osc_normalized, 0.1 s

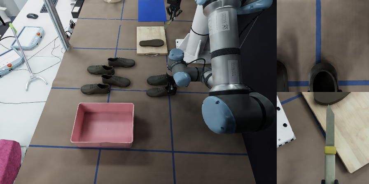R 158 -269 102, 12 23 -97, 88 -47 0, 18. L 213 407 43, 0 0 -100, 1 100 0, 45. Camera 382 1123 1031, 2 -57 -82, -100 -3 -1

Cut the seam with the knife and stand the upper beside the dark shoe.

[0.000, 0.000, 0.000, 0.000, 0.000, 0.000, 0.99, -0.001, -0.003, -0.008, 0.000, 0.000, 0.000, 0.89]
